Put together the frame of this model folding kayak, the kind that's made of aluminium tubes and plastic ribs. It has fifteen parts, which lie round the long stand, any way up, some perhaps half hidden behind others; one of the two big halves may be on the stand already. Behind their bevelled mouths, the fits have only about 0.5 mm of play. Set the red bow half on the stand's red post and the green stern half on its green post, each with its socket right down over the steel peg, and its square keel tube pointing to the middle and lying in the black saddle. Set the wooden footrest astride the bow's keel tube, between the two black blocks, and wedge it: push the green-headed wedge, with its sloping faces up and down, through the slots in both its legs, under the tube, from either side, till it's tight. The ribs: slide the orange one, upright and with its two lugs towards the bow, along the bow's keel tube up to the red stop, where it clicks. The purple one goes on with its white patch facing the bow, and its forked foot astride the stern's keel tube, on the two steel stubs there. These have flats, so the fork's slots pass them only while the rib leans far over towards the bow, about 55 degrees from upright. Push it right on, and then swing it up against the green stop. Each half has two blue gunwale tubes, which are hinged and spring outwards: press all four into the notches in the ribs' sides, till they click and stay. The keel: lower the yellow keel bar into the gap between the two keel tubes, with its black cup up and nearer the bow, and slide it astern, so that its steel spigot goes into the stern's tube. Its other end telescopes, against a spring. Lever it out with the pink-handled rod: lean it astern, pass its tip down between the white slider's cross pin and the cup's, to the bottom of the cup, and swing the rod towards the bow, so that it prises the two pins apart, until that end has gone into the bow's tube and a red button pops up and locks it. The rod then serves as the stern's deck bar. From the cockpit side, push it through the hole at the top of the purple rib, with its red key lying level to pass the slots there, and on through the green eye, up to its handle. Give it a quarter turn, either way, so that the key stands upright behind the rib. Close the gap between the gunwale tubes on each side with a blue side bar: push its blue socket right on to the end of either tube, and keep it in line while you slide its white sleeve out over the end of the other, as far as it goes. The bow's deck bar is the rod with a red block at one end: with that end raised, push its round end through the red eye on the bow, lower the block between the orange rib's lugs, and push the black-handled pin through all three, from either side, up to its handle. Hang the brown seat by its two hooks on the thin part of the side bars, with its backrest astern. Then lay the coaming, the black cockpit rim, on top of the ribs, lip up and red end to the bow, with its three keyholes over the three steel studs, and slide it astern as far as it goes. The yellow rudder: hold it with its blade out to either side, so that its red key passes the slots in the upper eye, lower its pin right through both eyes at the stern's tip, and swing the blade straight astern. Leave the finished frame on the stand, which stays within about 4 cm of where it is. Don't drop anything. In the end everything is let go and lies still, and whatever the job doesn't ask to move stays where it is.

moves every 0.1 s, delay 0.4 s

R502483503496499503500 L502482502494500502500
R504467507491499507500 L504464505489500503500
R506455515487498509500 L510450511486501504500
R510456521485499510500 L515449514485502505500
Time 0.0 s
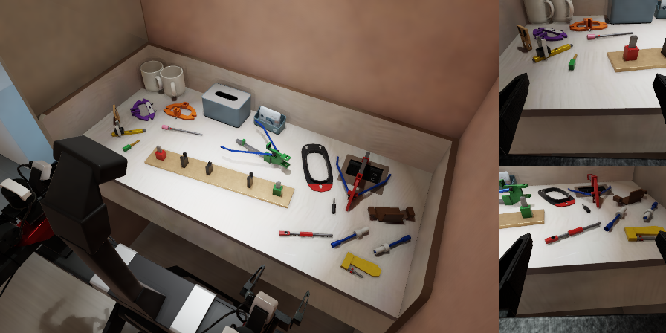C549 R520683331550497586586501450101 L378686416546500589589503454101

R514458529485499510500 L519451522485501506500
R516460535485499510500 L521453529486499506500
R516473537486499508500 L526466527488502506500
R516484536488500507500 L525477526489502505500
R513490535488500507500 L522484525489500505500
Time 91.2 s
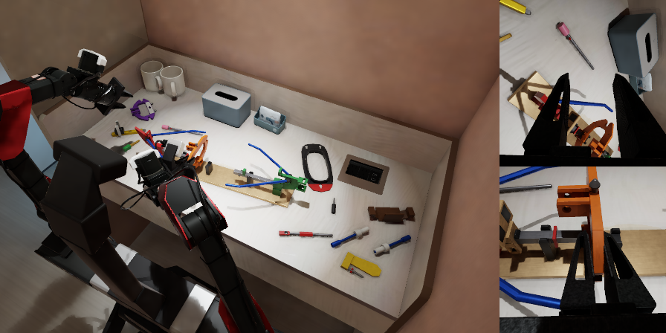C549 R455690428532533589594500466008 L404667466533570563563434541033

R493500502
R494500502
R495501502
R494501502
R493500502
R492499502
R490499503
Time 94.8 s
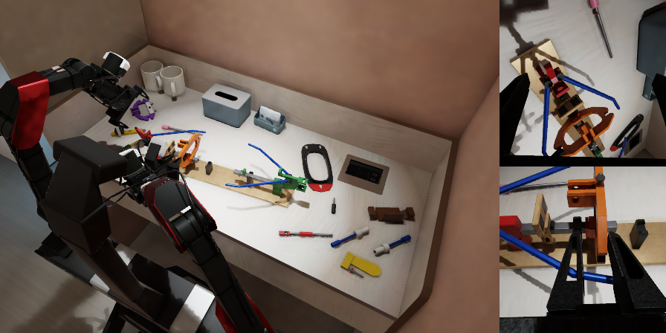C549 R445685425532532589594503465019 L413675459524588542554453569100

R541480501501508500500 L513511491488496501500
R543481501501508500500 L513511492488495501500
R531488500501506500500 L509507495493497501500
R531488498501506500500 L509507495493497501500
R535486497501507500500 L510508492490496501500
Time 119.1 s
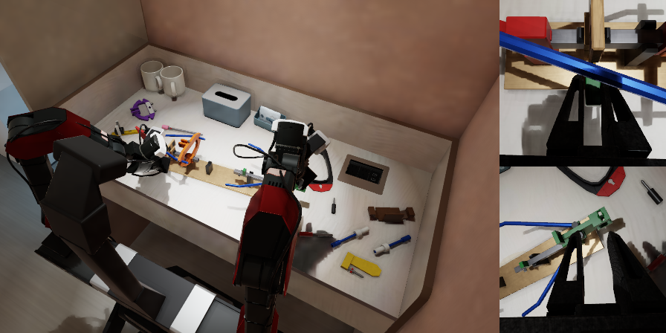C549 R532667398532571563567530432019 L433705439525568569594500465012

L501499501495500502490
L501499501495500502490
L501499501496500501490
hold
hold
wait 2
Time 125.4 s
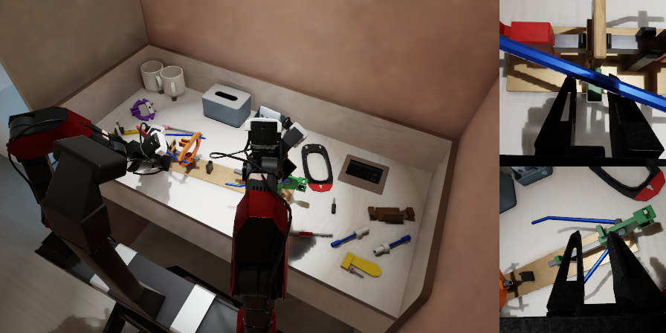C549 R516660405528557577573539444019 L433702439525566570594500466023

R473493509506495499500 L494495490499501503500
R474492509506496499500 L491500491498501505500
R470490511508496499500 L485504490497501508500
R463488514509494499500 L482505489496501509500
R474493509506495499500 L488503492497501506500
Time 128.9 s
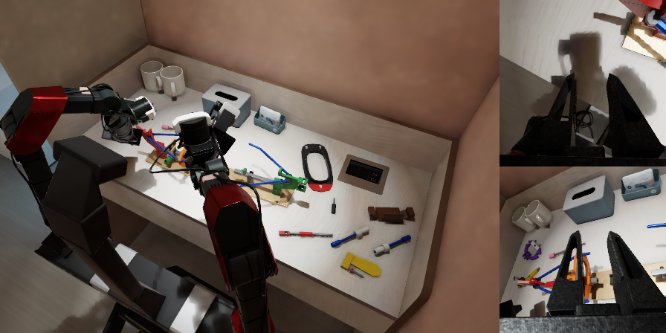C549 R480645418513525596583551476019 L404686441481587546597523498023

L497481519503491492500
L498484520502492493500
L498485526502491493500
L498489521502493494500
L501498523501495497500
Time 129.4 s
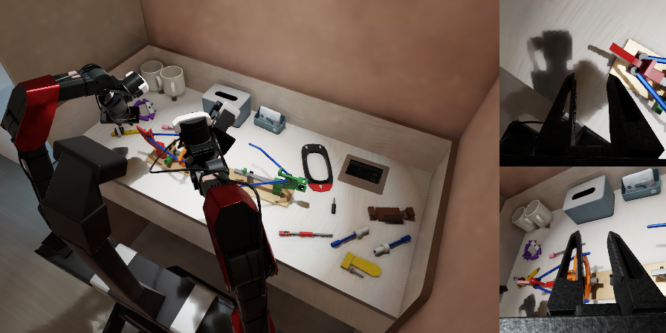C549 R480645418513525596583551476019 L404675452487586549599506515023

L505504529500496498500
L506507530500496498500
L506511530499497499500
L506514531499497500500
L506517533498497501500
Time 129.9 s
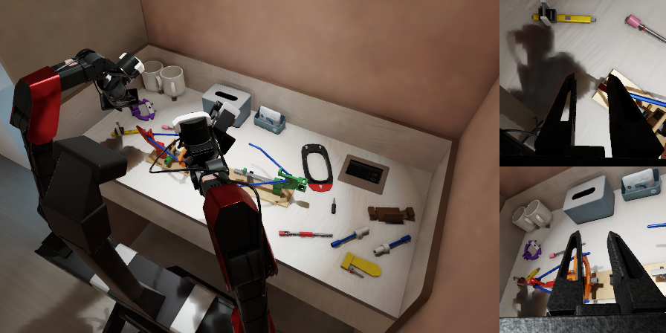C549 R480645418513525596583551476019 L404671464488585551596497527023

L504513520
L502513520499499501500
L502515524499498500500
L502521531498497500500
L501516520
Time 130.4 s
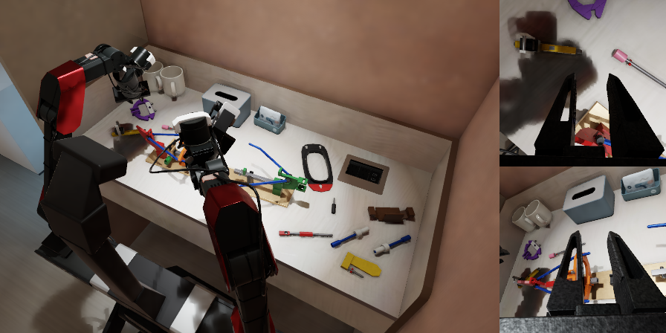C549 R480645418513525596583551476019 L406677479486585550595497532023

L500516518499499501500
L499518522499499500500
L498524529499498500500
L498519519
L498518517498498500500
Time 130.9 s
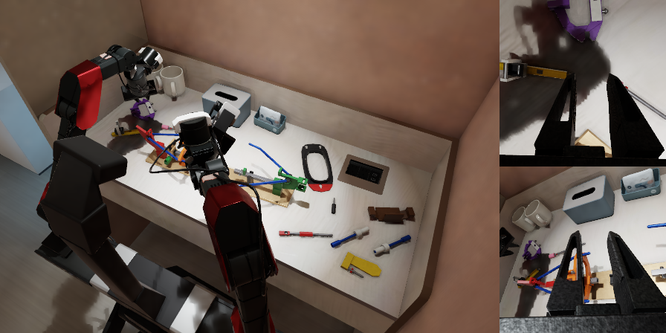C549 R480645418513525596583551476019 L406684490484586549593497536023

L496520521
L495526524498498500500
L495521515498498501500
L497517512499499500500
L497514512499499500500
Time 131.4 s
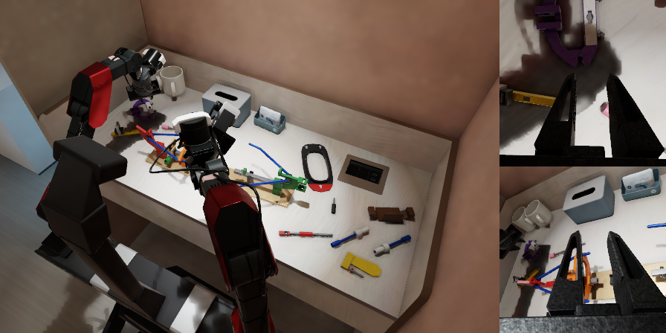C549 R480645418513525596583551476019 L405692502482585549592497539023

L496514512
L496515509498499501500
L497511506
L499508504
L498507503
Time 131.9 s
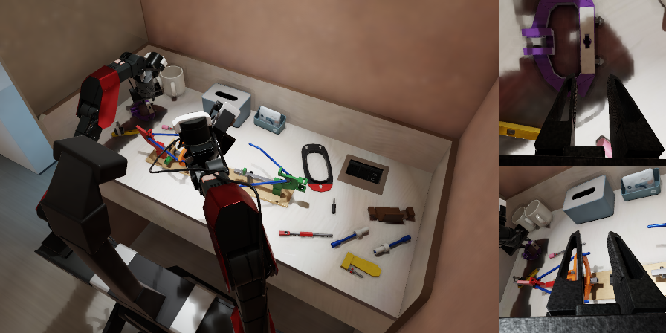C549 R480645418513525596583551476019 L403701510480586547591498542023

L498507503499500500500
L498507503
L498508503
L498507503498500500500
L499505501
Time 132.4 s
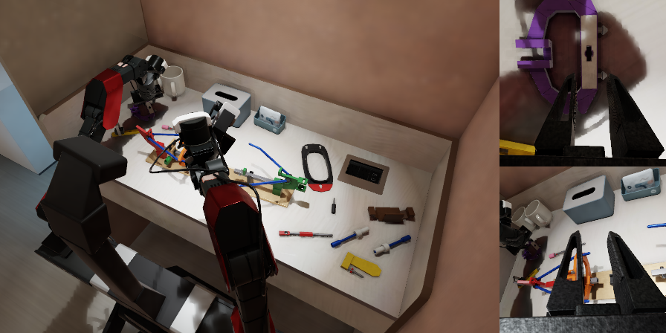C549 R480645418513525596583551476019 L402705512479586547590498544023

L499503500
L501501498
L500501498
L500502498
L500502497
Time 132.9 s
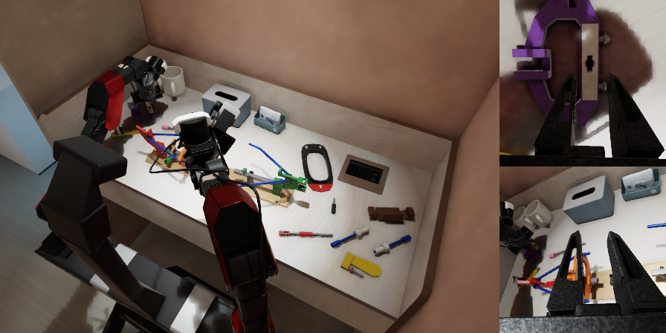C549 R480645418513525596583551476019 L401707514479586546590499544023

hold
hold
hold
hold
hold
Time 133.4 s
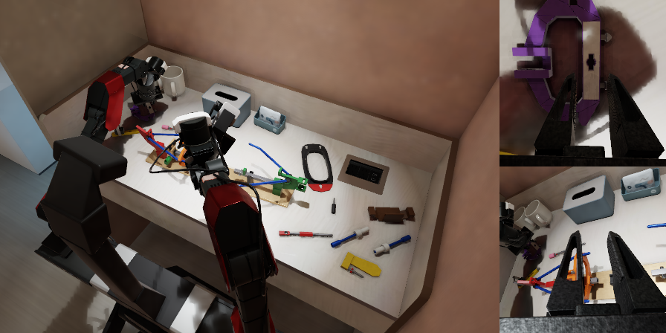C549 R480645418513525596583551476019 L401708513478587545590499544023

hold
hold
L507483494505500501540
L512467487509501502540
L517453481512502502540
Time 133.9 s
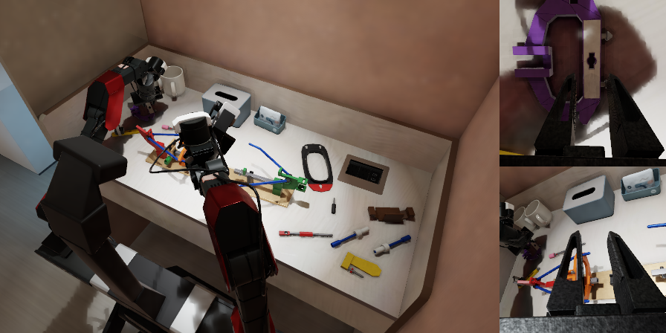C549 R480645418513525596583551476019 L401707513479587545590499544023

L519451480512503502540
L516453479511502502533
L515454479512502502516
L516452479512502503500
L517451480512502502500
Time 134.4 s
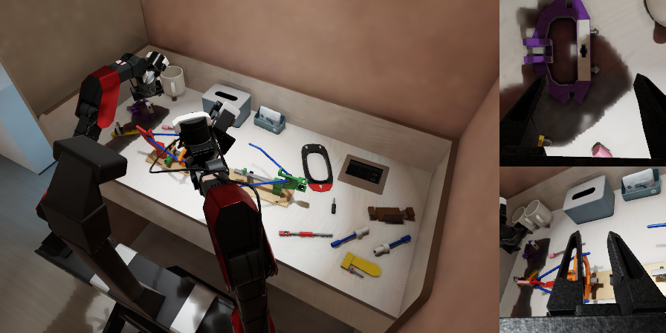C549 R480645418513525596583551476019 L405695509477580555591496542076

L516455482511503501500
L513460484510502501500
L509472488507501501500
L508482492505501501500
L504492496
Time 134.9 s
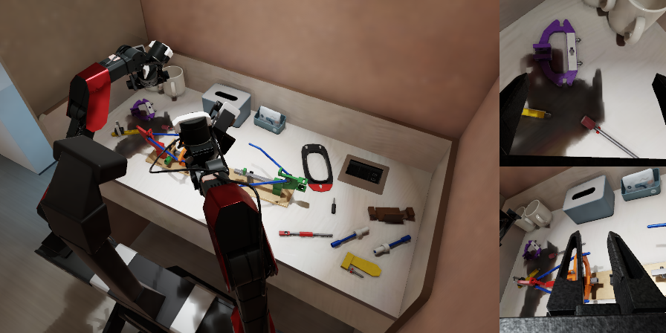C549 R480645418513525596583551476019 L413670499476565572592492537100

L502497498
hold
hold
hold
hold
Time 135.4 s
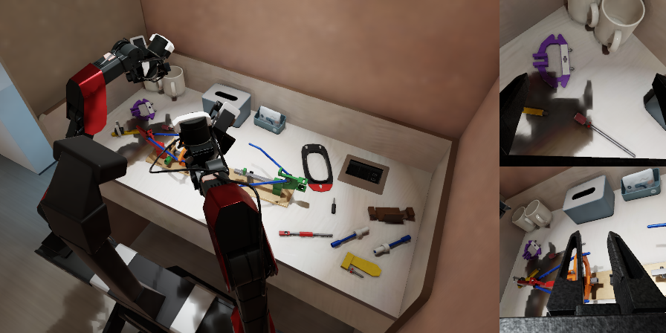C549 R480645418513525596583551476019 L415661496476559577593491535100

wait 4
L489502495501497496500
L480504491502494494500
L476503489502494494500
L479501491502495495500
L483502492501496496500
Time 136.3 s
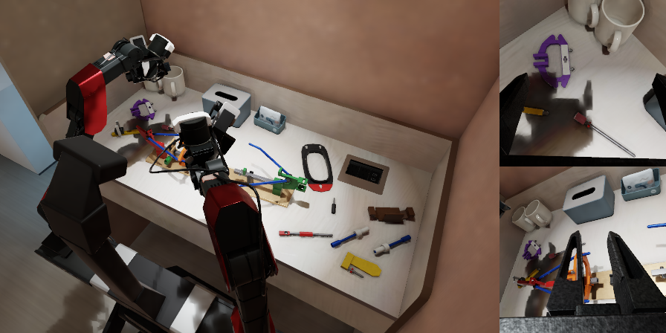C549 R480645418513525596583551476019 L415662495476559577592489537100

L486501493501497497500
L489501495501498497500
L491500496501498497500
L493500497
L493500497500499498500
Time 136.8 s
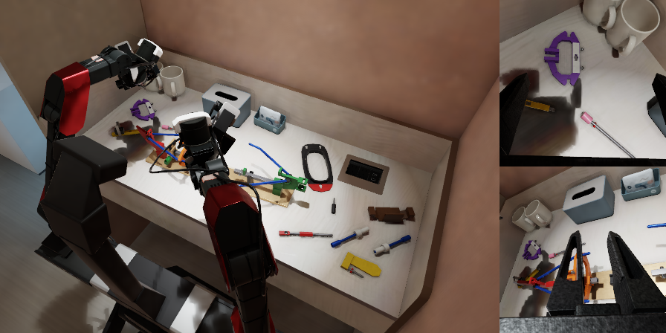C549 R480645418513525596583551476019 L406663491474558577588481544100

L493500497501498497500
L492500497501498497500
L494500497
L496500499
hold
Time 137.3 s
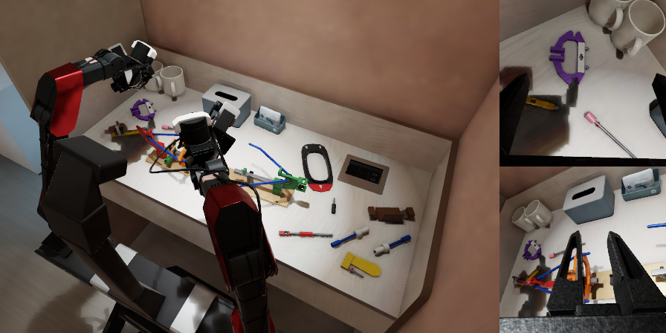C549 R480645418513525596583551476019 L403663489474558577586477546100

hold
hold
L499512508496501500460
L499525516493501500460
L499526516493501501460
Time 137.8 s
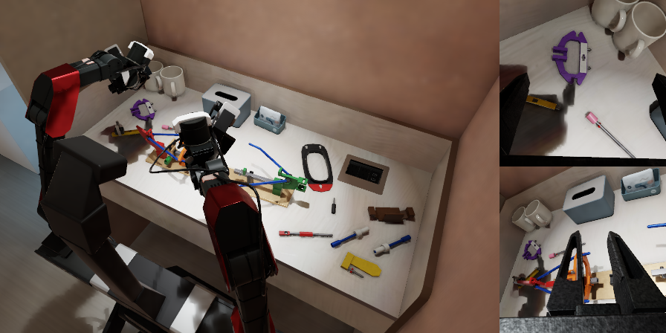C549 R480645418513525596583551476019 L402663488474558577585476546100

L499528516492501502475
L499529517491502501487
L498530518491502501500
L498533518490501501500
L499533519490501501500
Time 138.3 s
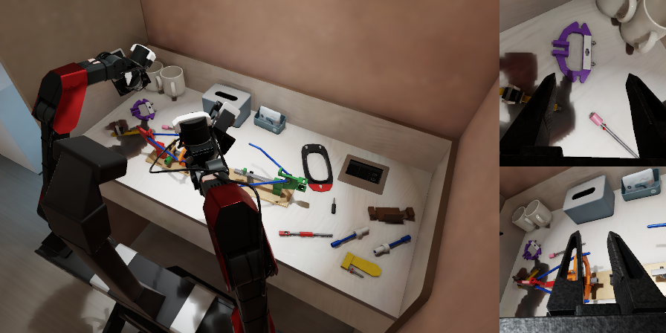C549 R480645418513525596583551476019 L402672493476565572586480547046

L499531519491502501500
L498532519491502501500
L498532518491501501500
L498530517491501501500
L499520511494501501500
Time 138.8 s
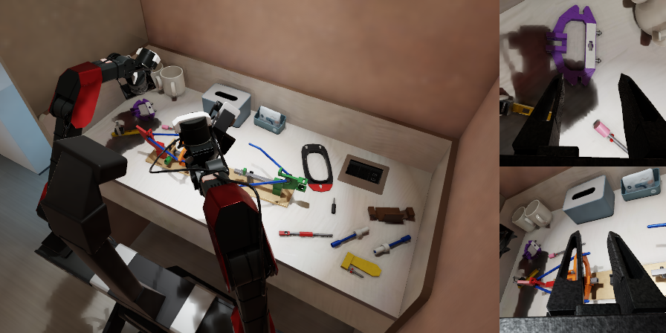C549 R480645418513525596583551476019 L402687502478576562588488546042

L500515510496501501500
L500513509496502500500
L500515510496501500500
L498515508496500501500
L500511506497501500500
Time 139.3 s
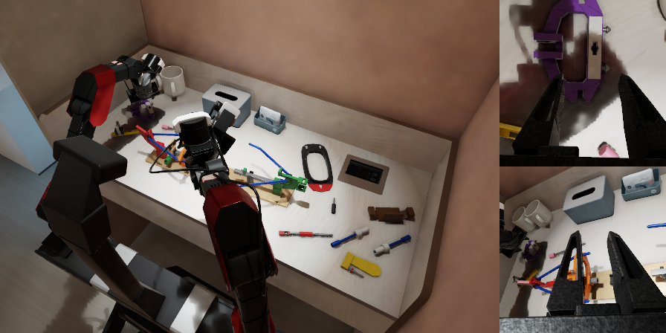C549 R480645418513525596583551476019 L401699509478582552589494546042

L500508504
L499506504498501501500
L499507504497501501500
L500509505
L500509505498500500500
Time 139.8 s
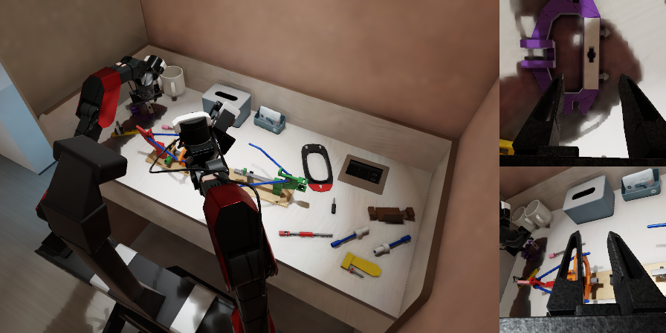C549 R480645418513525596583551476019 L401704512479585548589496545042

L500505502
L500502502
L499501500
hold
hold
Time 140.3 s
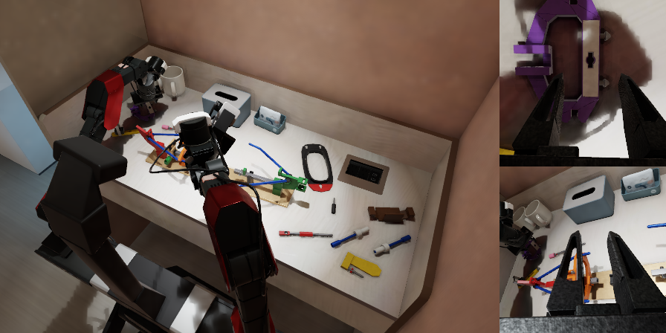C549 R480645418513525596583551476019 L401707514479586546589498545042

hold
hold
L499505504
L499509506
L498512507
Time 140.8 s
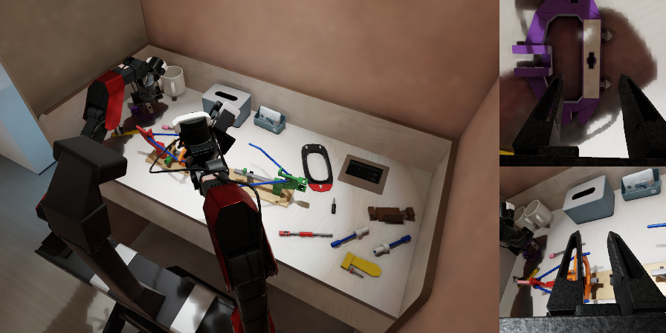C549 R480645418513525596583551476019 L401708513478587545589499545042

L498510504
L499508503
L499509503
L499510503
L498510503
L498509503
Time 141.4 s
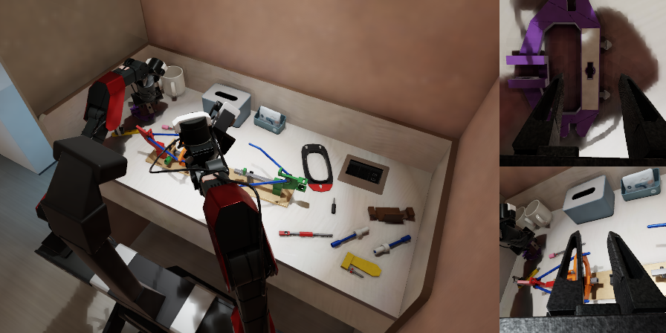C549 R480645418513525596583551476019 L400710516479586546589498545042

L499508502
L499505501
L500504500
L500503500
L500503500
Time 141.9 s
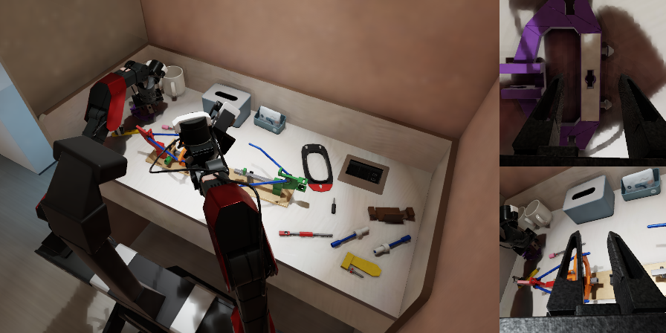C549 R480645418513525596583551476019 L400713517479586546589498545042

L500502500
L500502500
L500502500
hold
hold
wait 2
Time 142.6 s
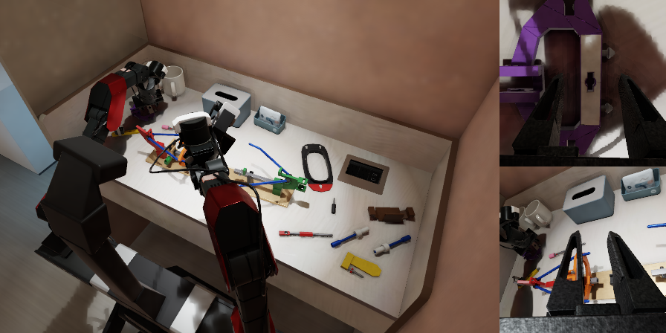C549 R480645418513525596583551476019 L400714517479586546589499545042

R500500500500500499508 L500500500499500500460
R500500500500500500508 L500500500499500500460
L500500500500500500473
L500500500500500500483
L499500499500500500483
L500500500500500500483
R503504514 L505491493500501499490
R506508527 L510483487
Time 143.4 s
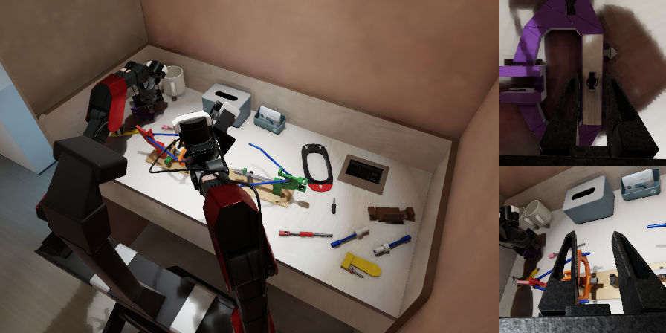C549 R480645418513525596583551476027 L400714518479587545589498545018

R507511530 L517475482502504496490
R506511527 L525471480503507493490
R503507519 L520476483503506494490
R503504512 L520480483503506494490
R502503507 L524481480502507492490
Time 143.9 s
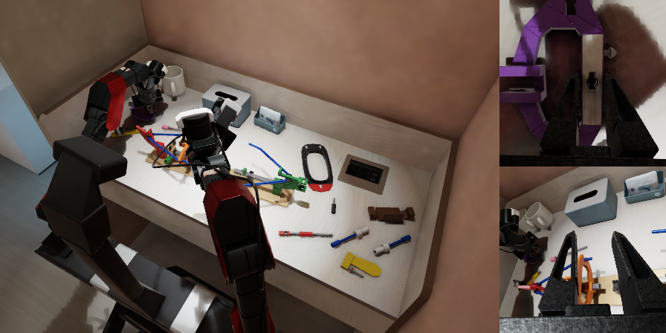C549 R481647425513525596583551476027 L402710514481587545590497543018

R502501506 L528479477502509491490
R502500504 L528476477504509490490
R502501503 L527477477504508491490
R502501502 L526479476503508491490
R502500501 L518486485502505494490
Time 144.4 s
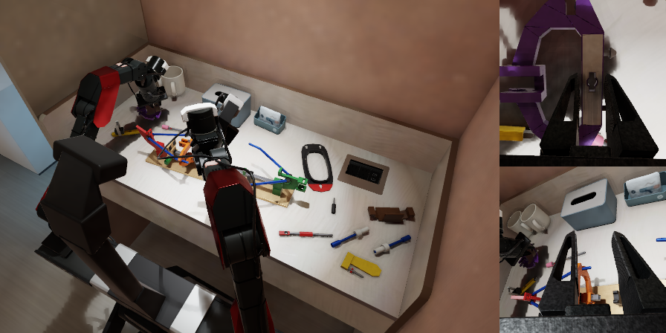C549 R481649430513525596583551476027 L414701505499587549593484532018

L517485486502505494490
L522482482503507492490
L527478477504508490490
L519483484503505493490
L517484485502505494490
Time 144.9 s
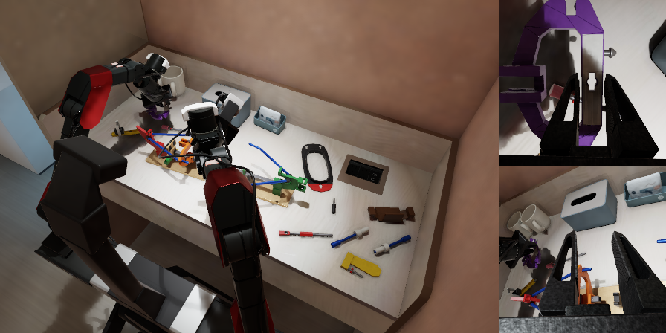C549 R481649431513525596583551476027 L424694496515585551594471520018

L521483482502507492490
L527478477503509490490
L518483485503505493490
L517485485503505494490
L521483481502507492490
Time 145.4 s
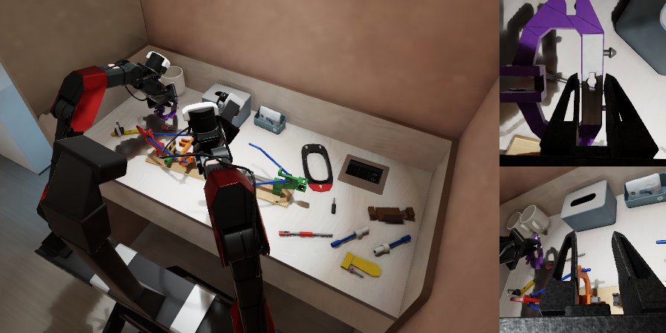C549 R482649431513525596583551476027 L434687488532580550591459509018

L527478476503509490490
L518483485503505493490
L517484485502505493490
L521483481502507492490
L527478476503508490490
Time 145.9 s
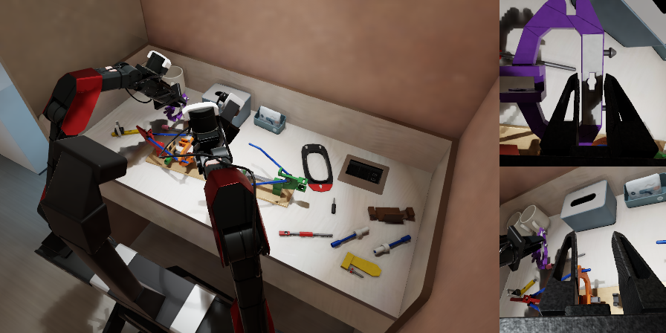C549 R482649431513525596583551476027 L445679480548573548585447496018

L518483483503505493490
L517484484502506493490
L521482481502507492490
L526477476503508490490
L517483482502506493490
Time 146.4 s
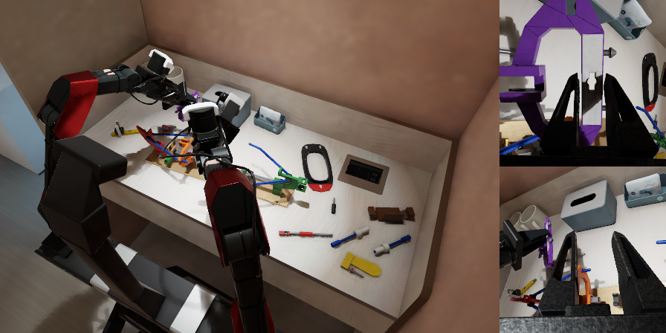C549 R482649431513525596583551476027 L454673473560566545578439487018

L516485483502506493490
L521483481502507492490
L526478475503508490490
L517483483502505493490
L517483484503506493490
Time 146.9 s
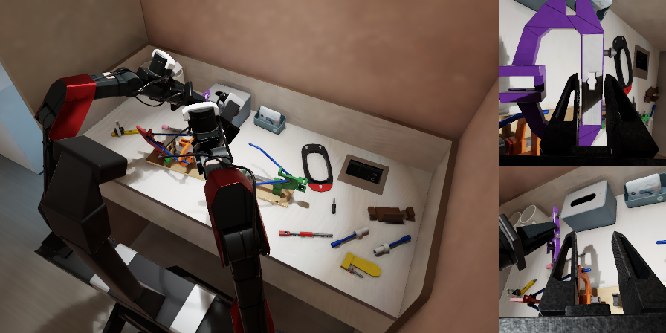C549 R482649431513525596583551476027 L463666465571558540568431478018

L521481481502507491490
L526479477502508490490
L518486483502506493490
L515487487502505494490
L514488487501504494490
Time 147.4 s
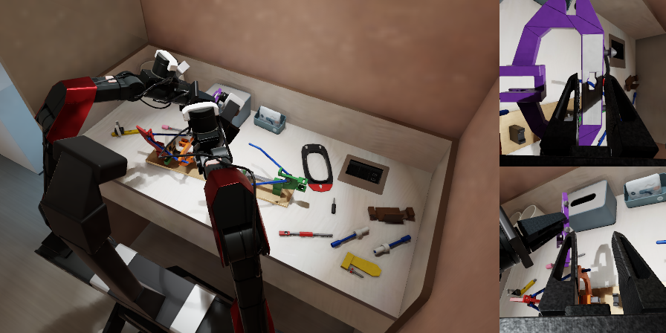C549 R482649431513525596583551476027 L474659456583546533555423468018

L514488487501504495490
L512488487502504495490
L509489490501504495490
L507492492501503496490
L506494494501502497490
